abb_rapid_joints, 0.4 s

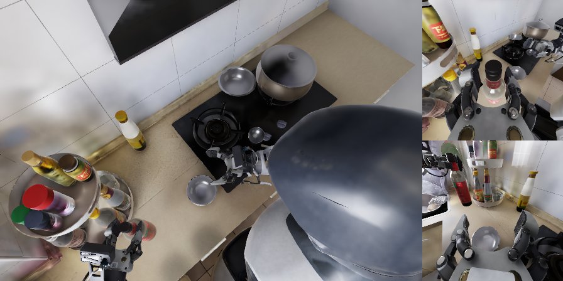R joints -93 -68 68 -128 -66 -24 18, 354 22 217, 54 84 5, 84 -55 1, 105. L joints 122 -49 -138 -126 13 -47 -32, 343 304 293, 69 -70 -15, -71 -70 1, 50. Camera 140 185 980, 33 -28 -90, -64 -77 0
T_ROB_R: MoveAbsJ [-92.8,-67.9,68.3,-128.5,-66.1,-24.3,18.3], vmax, fine, tool0;
T_ROB_R: g_MoveTo 104.8;
T_ROB_L: MoveAbsJ [121.7,-49.3,-137.6,-126.3,12.9,-46.8,-31.6], vmax, fine, tool0;
T_ROB_L: g_MoveTo 49.6;

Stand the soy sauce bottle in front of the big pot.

T_ROB_R: MoveAbsJ [-94.4,-67.4,66.3,-124.6,-69.6,-25.1,14.6], vmax, fine, tool0;
T_ROB_R: g_MoveTo 105.3;
T_ROB_L: MoveAbsJ [109.2,-38.6,-117.6,-130.8,17.9,-35.2,-26.7], vmax, fine, tool0;
T_ROB_L: g_MoveTo 8.2;
